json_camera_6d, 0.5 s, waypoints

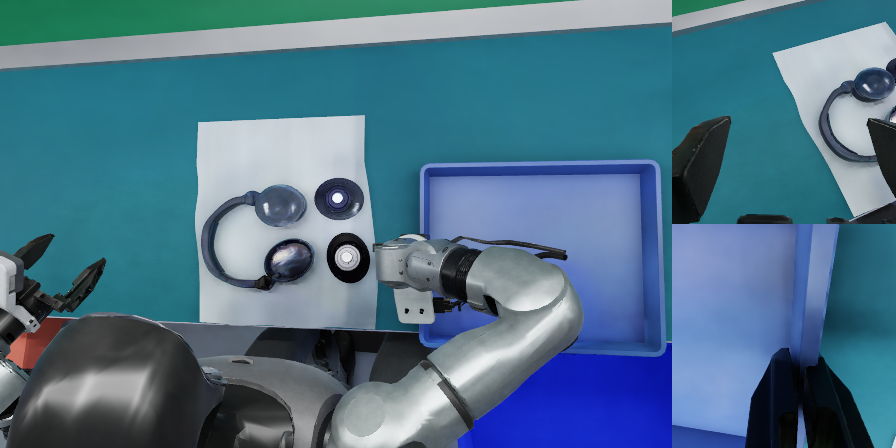R 135 45 811, 35 0 94, -94 1 35, 3. L -343 38 705, 44 -68 58, 90 37 -25, 82. Camera 850, -20 -9 -98
{"right": {"position": [0.135, 0.045, 0.811], "rotation": [0.011, 1.000, -0.005, -0.938, 0.013, 0.347], "gripper": 0.003}, "left": {"position": [-0.343, 0.038, 0.705], "rotation": [0.044, -0.634, -0.772, 0.897, 0.365, -0.248], "gripper": 0.082}}

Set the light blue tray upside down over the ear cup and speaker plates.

{"right": {"position": [0.029, -0.001, 0.643], "rotation": [-0.016, 1.000, -0.007, -0.985, -0.017, -0.173], "gripper": 0.000}, "left": {"position": [-0.343, 0.038, 0.705], "rotation": [0.045, -0.633, -0.772, 0.897, 0.365, -0.248], "gripper": 0.082}}
